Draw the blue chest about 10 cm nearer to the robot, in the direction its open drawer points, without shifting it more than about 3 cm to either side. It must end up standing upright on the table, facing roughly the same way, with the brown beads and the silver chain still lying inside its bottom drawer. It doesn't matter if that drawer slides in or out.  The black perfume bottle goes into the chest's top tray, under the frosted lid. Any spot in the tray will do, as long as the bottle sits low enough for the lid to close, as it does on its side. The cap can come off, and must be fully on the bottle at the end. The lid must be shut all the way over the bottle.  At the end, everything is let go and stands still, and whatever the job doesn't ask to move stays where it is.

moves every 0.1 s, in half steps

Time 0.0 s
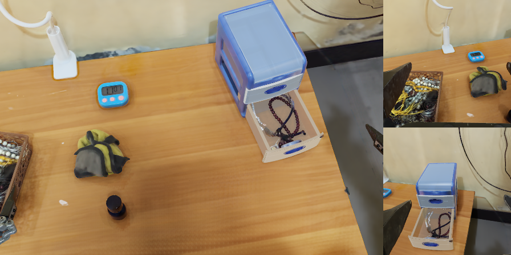C562 R581667346457525587590501544102e623677195 L421670316507527596600501492101e439680162

R498506501496502501460 L502504499500502500462
R495510503493504504460 L506508500500506500462
R488516505486506506469e528484511 L511518499498510501471e464464481
R486524506481508509487e536480519 L511524499496512501490e454454478
R480534504474510509500 L516536496496516501500
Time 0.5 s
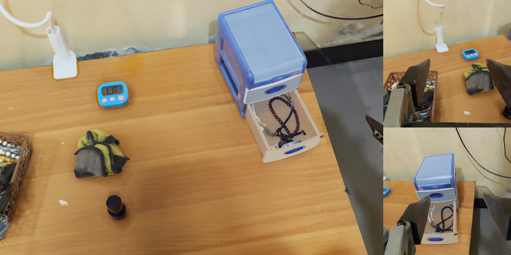C562 R580672347461534586592511537063e628675199 L424672317515528595599502484064e433674160

R477538506471512512500 L520540498496520501500
R472534508471512512500e584442555 L522546496493524502500e453462496
R477542508468512509500e578444565 L522546496495524503500e449460501
R477546506468512509500 L522550496493524502500
R479540508469514512500 L525552495494526500500
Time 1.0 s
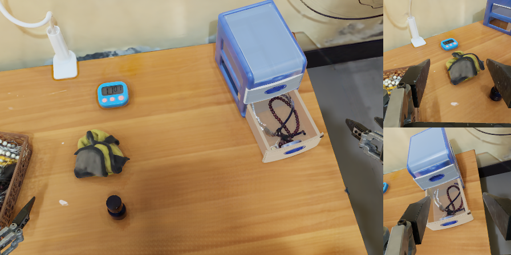C562 R575682349467553578593531519062e642667213 L431683316535531588593503463064e423666161

R480538511469514512500e536480580 L522548496496526501500
R479538513470512510500e545462585 L520548498495526503500
R483540514470514510500 L521546500495526503500
R484542512469514512500 L523544501495524503500
R483540514471514512500e533444583 L523546499495524503500
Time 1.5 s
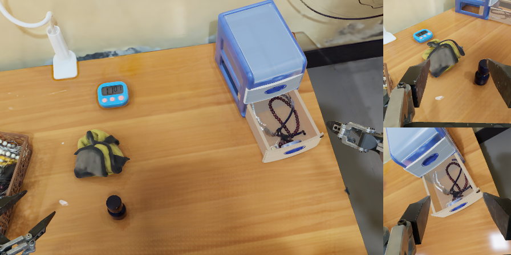C562 R569692351468570564590544497062e648663233 L438694315554535576581502442064e412662168

R485540514469516512500e533436585 L523546499495526503500
R490544512468514509500 L523550501495526503500
R485542514469514512500 L525552501496526501500
R485540516469516512500 L529558502496526501500
R483540516469516512500 L528564504495524503500
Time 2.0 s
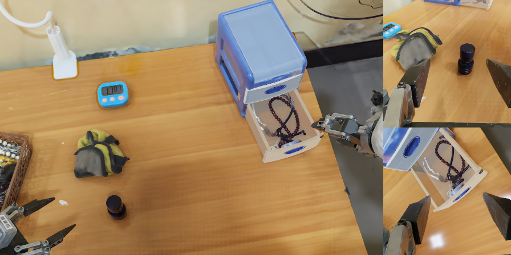C562 R564703353467582546583549472062e649659251 L446707314570539560565501424064e403661180

R483536514471514512500e476520551 L529562507495520503500
R488530513476512510500e483510543 L525554508498516501500
R494526513481510507500 L520544508498512499500
R494516506490506505500 L511526505498506499500
R496514505491506503500 L508520507
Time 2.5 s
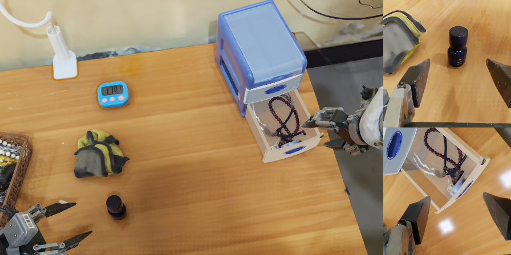C562 R561709355464587535576549457062e644662259 L451718316576541551556500417064e402665189

R495514503489506503500e497496518 L510520507500502500500
R494514505491506503500e499492518 L513522506
R499510504493504502500 L509516505500502500500
R499510504493504502500 L507514504
R499508504493504502500 L505514504500502500500
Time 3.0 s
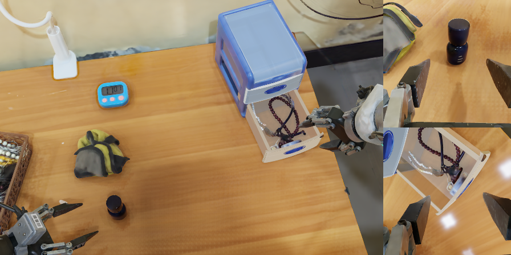C562 R560711355463588530573547451062e643662262 L453722317576541550555500417064e403668192

R497510503493504504500 L505514504
R497508503495504503500e501492511 L507512504
R498508501495502503500e503490509 L505510504500502500500
R502504501 L503504503
R503502503
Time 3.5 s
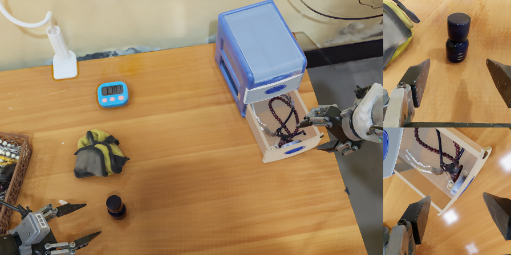C562 R559713356462588527571547448062e643662264 L454724317577541549554499416064e404670193

hold
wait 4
R500514500 L511508505
R500528500 L522514511
R499548496 L534520519
R497558495 L541524525
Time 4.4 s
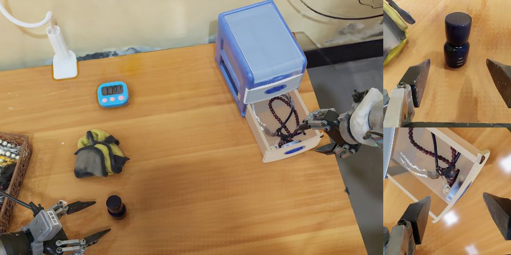C562 R559717357462588528571547448062e642663263 L458727319577541549554500416064e406672195

R498558493 L537520522
R498554493 L528516517
R503536484 L518512516
R506520475 L519512514
R510506474 L510506509500500500460
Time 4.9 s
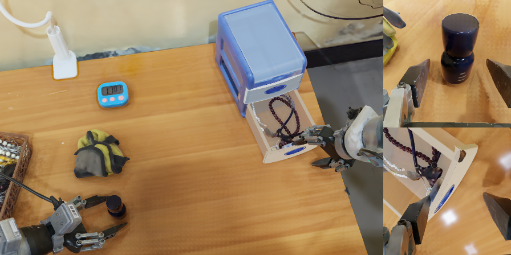C562 R560728353462588527571547448062e643665259 L466731324577541549554500416058e409678199

R509500476 L503502503500500500460
R509500471e510496474 L498500501499498502468
R509498469e511496472 L498502501499498502487
R513500456 L498502499500500500487
R518500447 L498500499500500500487
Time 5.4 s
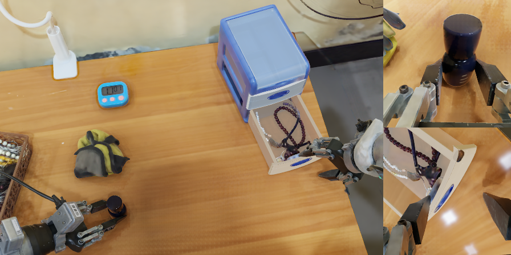C562 R563727346461588528571547448062e647661252 L466731324577541549554500416035e409678199

R519502439 L498490499
R519502439 L498480499
R519504437e525462451 L500462500
R519504437e521462450 L504448501504502501490
R517504436 L514436508508506509490
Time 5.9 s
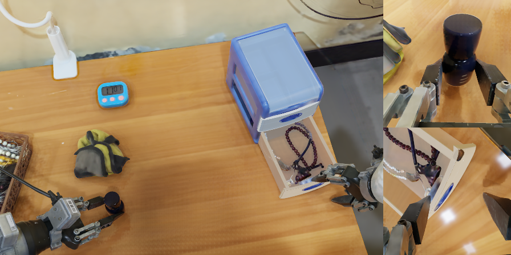C562 R568727332461588528571548448062e654651241 L466724324576542549553501415035e407675199

R519502437 L521432513511510514490
R516504448 L530442519516514517490
R510504459 L533456522516516522490
R503490484e497504474 L536466519515518521490
R496476499501500502500e495512482 L535464521516518522490
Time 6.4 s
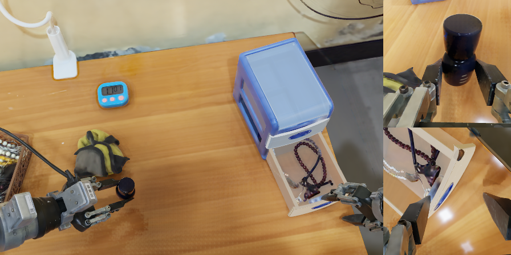C562 R571727323462589527571546447062e657644233 L472714328574549545542517411035e404673204

R491458508511500514500 L533466521516516522490
R494448506517500520500 L536466519515518519490
R495442509520502525500 L536466519515518521490
R493434517522504530500 L535466521516516522490
R490446533525508528500 L538466520517518520490
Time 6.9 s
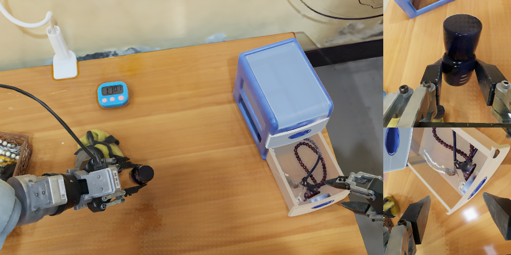C562 R568712327445573541558569457062e652651216 L480707333569559541522538410035e403672216

R488460547525510526500 L538468520515518519490
R482466553523510528500e484520483 L535466521516516522490
R483470556523512528500e489518495 L536464519516516522490
R483474556524512526500 L538466518515518521490
R481474555523514528500 L538466520515518521490
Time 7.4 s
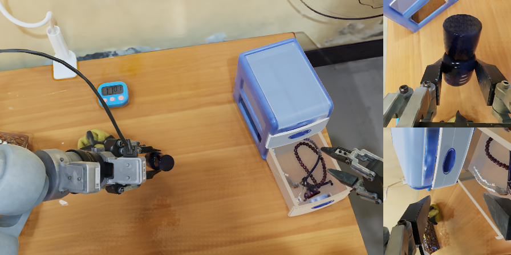C562 R563702341435546561535589470062e646659211 L487701338563567540500551414035e403672228

R490484534514508517500 L525476514511510512490
R491488529512506514500e497510510 L520480510510508509490
R489480536516508515500e496512513 L519484512509510513490
R490488533514508515500 L526478512509512513490
R494492519508504509500 L515484507506506506490
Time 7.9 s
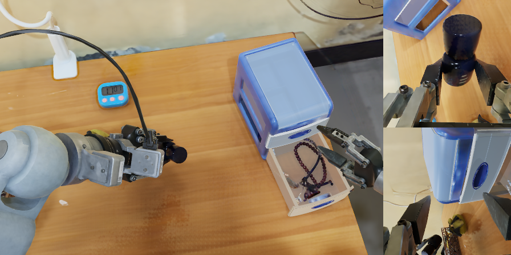C562 R560698349434528569521596481062e643665212 L492696341559571540488556418035e405670237

R497494516506504508500 L511490505505504504490
R496490520508504509500 L509492505505504506490e493484517
R495494517506504508500e493512508 L511490505505506506490e490480518
R495494515506504508500e497506510 L507490504503504505490
R496494513506502506500 L507492504503504503490
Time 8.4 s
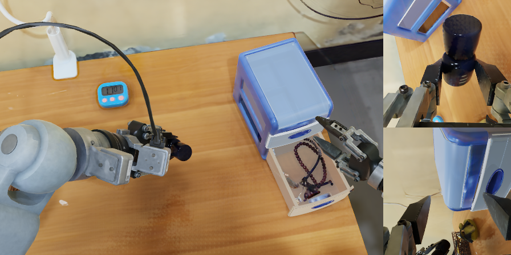C562 R559695353434519573513598486062e641669214 L494695342557572540483558420035e404668240

R496496513505502506500 L507492504503504503490
R498494514505504506500 L507492504503504503490
R497494511505504506500 L507492504503502503490
R498498506 L506496502e494488506
L504498499e493488504
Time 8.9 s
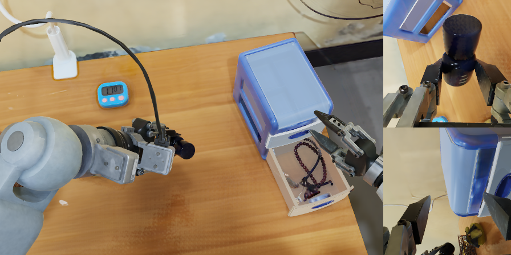C562 R558694355435515574509599489062e639672215 L495694343556572541480559422035e404667242

hold
L502496501
L502496501
hold
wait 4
R498500508 L502500501501502502490
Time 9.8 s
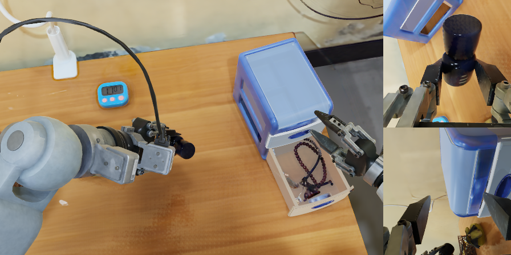C562 R558694356435514575509599489062e639672215 L495694343556572541480559422035e403666242

R497498516 L503498503
R496498520 L505498504501502502490
R495500517 L506500506503504505490
R493500515 L508500507504504507490
R495498515 L510498509504506507490
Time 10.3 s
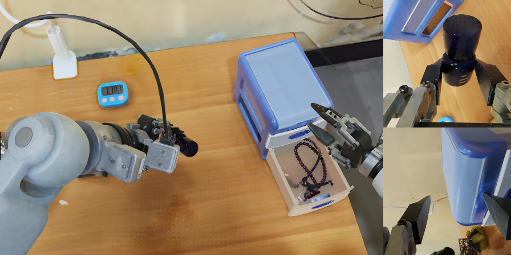C562 R557694360435514575509599489062e638674219 L497693344554573541475560424035e404665245

R495496515 L514498510504506507490e499484523
R495494515 L515496513506506508490e499482525
R495494515 L517496513507508511490
R495492515 L518496516509510513490
R495490515 L522496517509510513490
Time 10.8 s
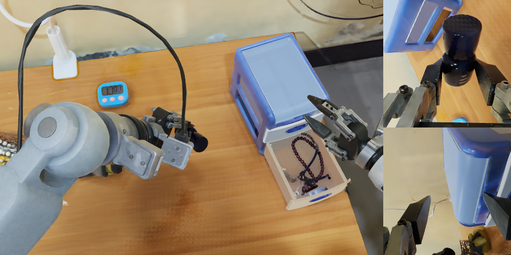C562 R555693363435514575509599489062e637676222 L501692347550575542465562430035e406662252

R495490515 L521494519508510515490
R495488515 L524494518510512516490e511476541
R495488515 L525494520510512516490e509472540
R497478510 L523496522510512516490
R498468506 L525494520512512516490
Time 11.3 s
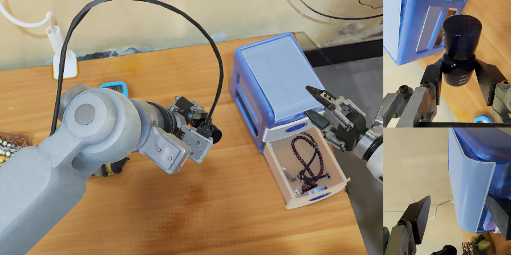C562 R555691367435515575509599488062e637676225 L507690352545578544452563439035e409659261

R500446508501496498500 L525494522511512518490
R500430515501494498500 L529494521511512518490e517468547
R499422523501492496500 L527492523511512518490e516462544
R498424527501488496500 L523494522511512518490
R499440523501490498500 L518496516507508512490
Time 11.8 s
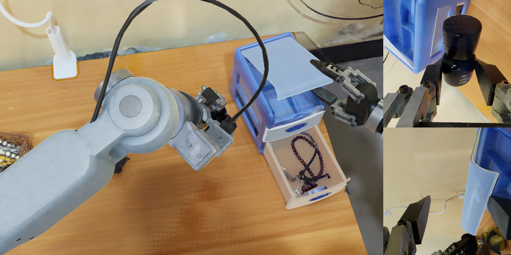C562 R554674371431516570511599488062e642671235 L514688357538579548436559452035e414652272

R503448530499490498500 L520496517507508512490
R499448537497488497500 L522494523510512516490e518464537
R504450537501492496500 L521494519509510513490e512462531
R499458539501490496500 L520494523510510516490
R494460546497488495500 L532494526513514521490
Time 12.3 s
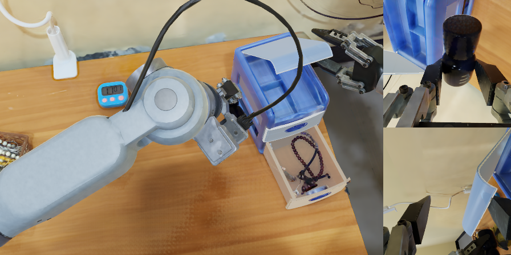C562 R553664378425519563514598487062e645667247 L519687361533580550426555461035e418646279

R501462544499492498500 L529496521510510516490
R500470534501494498500 L537500524505506510490
R498482527499494498500 L551506532505504510490e548470542
R498476529499494498500 L564504536505506510490e557466546
R501484519 L534502525505504506490
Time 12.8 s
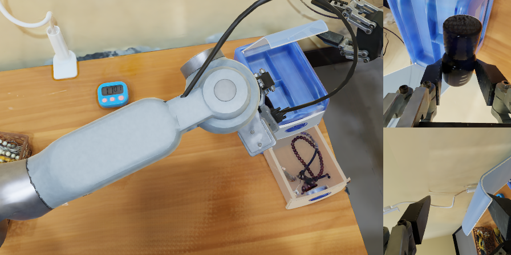C562 R552657387421521558517598487062e643664260 L532687367529580553418549471035e429640289

R502494509 L532506526
L547512531
L562512529e561482533
L539506524e541476523
L526504525
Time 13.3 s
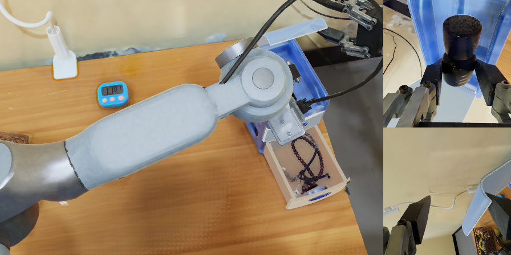C562 R553656388421522558517598487062e643663261 L543688373529579554418549472035e440638295

L529506521
L530506518
L520504517
L516504515e522484511
L514502510e518482510
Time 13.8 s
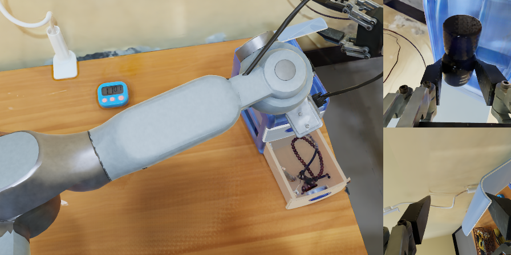C562 R553656388421522558517598487062e643663261 L550690377529579554418549472035e447636297

L510502509
L512502510
L514502508
L512502510
L506502506
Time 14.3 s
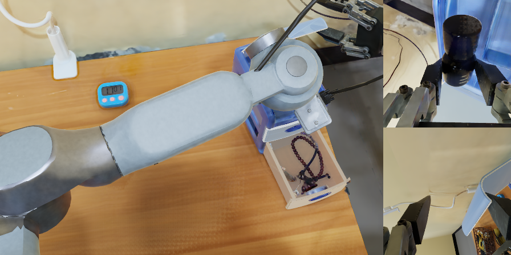C562 R553656388421522558517598487062e643663261 L553690378529579554418549471035e450635298

L501502504
Le503490503
Le503490503
hold
hold
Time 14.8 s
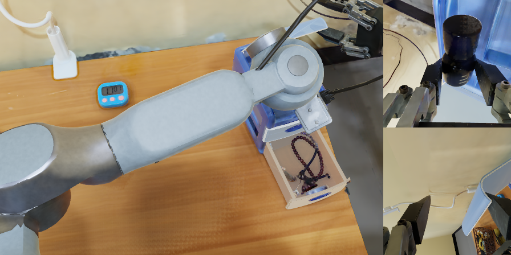C562 R553656388421522558517598487062e643663261 L553690379529579554418549472035e451634299

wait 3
L501510504499498502490
L501520511
L500528513
L498532512498498499490
L504530507
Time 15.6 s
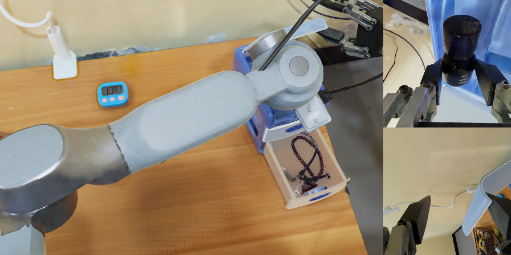C562 R553656388421522558517598487062e643663261 L554695382527580554418549470035e453635299

L507524504
L508520502
L508520502
L506512500500500500514
L502508499500500500510
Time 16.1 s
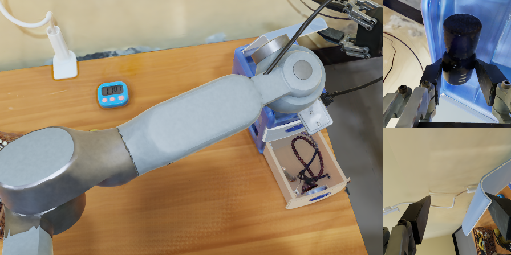C562 R553656388421522558517598487062e643663261 L555698382527580554418549470039e455637299

L501504498500500500508
hold
L501504498
L501504498
hold
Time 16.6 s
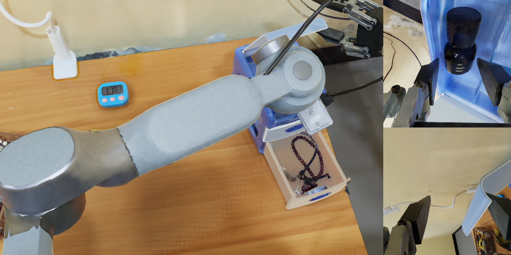C562 R553656388421522558517598487062e643663261 L555698382527580554418549470044e455637299

L497494497
L493484496
L485470495
L480458496
L478454496
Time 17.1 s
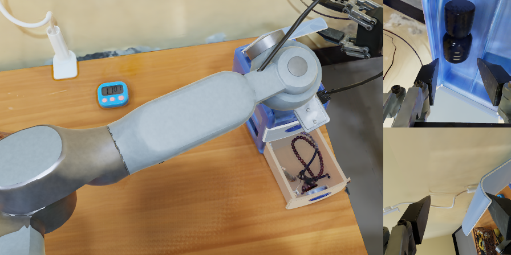C562 R553656388421522558517598487062e643663261 L552694381527580554418548469044e452635299

L479454494
L489470497
L498486499
hold
hold
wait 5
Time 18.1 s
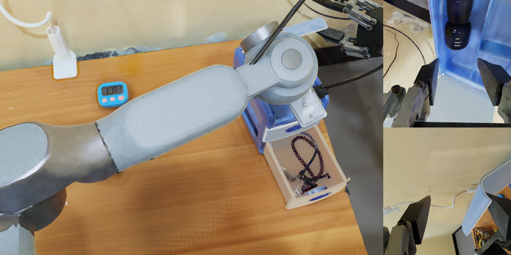C562 R553656388421522558517598487062e643663261 L550689380527580554418549470044e448633298

L485494487500500500540
L472490475500500500540
L459484463500500500540
L456480453500500500528
L455478455501500498517
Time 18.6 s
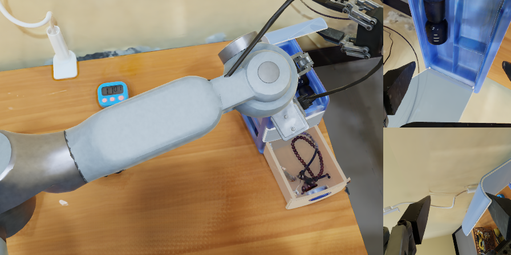C562 R553656388421522558517598487062e643663261 L542687374526580554418548469094e440632296

L458478454501502498507
L454480451e440480476
L453478448e439476473
L470486468
R500506492 L470488468
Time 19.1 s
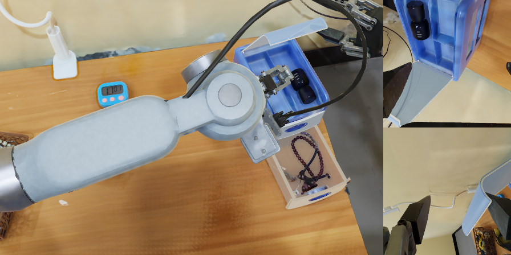C562 R553656388421521558517598487062e643663261 L530682362528580553418549470101e426629289

R503512484501500502500 L458486458
R502516480 L454482459
R506530466 L469484465e463476476
R506542452501500502500 L475486472e468474480
R505534464 L484492485
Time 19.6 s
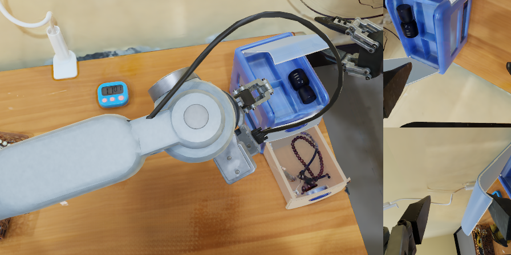C562 R554662381421519558515598488062e645664252 L521679354528580554418549470101e416625283

R502538465501498502500 L495498494
R505544462
R504554459e514490454
R502554465501500502500e515484463 Le499480502
R502562467 Le499478502
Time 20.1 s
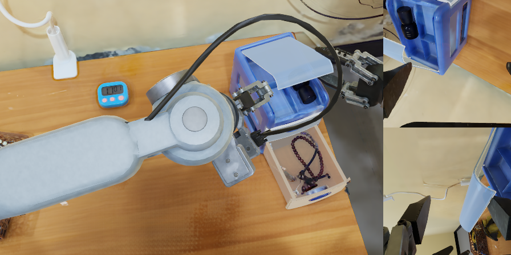C562 R555673372420516558514599492062e647664243 L521679353528580553418549470101e416624283

R499566470499500502500 L497498503
R500560479
R502562486499500504500e511484493
R505562485e519472499
R507562483
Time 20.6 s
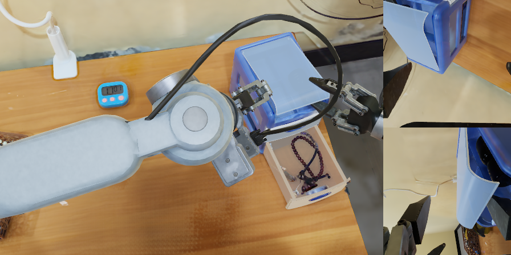C562 R555687368420514558511599492062e648663239 L521679353528580554418549470101e416622283

R508540481
R509526478e521466494 Le500482500
R513510472e531446495 Le500482500
R514504469
R520482468
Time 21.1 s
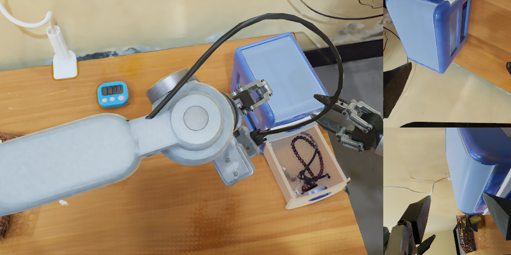C562 R558691361420515558511599491062e652655237 L521678353528580554418549470101e416620283

R527466473
R520470483e529426502
R513478483e527426508
R514484481
R513482483
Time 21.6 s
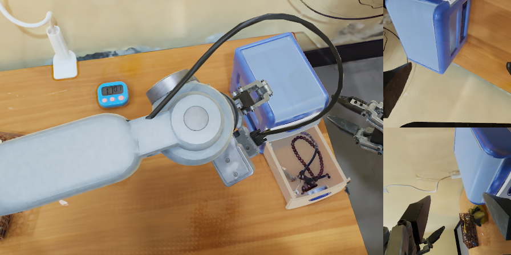C562 R564684357420515558511599491062e658640235 L521679353528580554418549470101e415620283

R512482487
R509484490e509466498
R507488492e508466500 Le500488500
R507492492 Le500488500
R507490492
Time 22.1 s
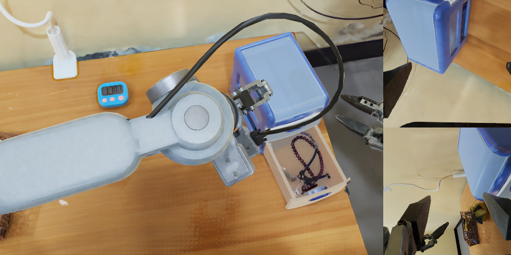C562 R566680355420515558512599491062e659635234 L521678353528580554418549470101e415619283

R507488492
R506490494e504486495
R503496497e504484501
hold
hold
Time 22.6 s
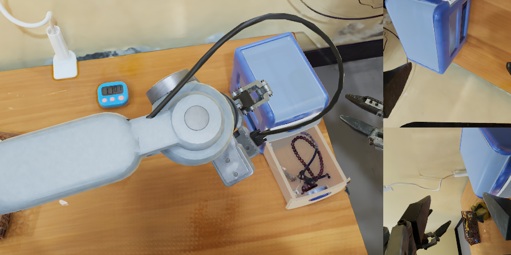C562 R568679354420515558511599491062e659634232 L521679353528580554418549470101e415619283

hold
hold
hold
hold
hold
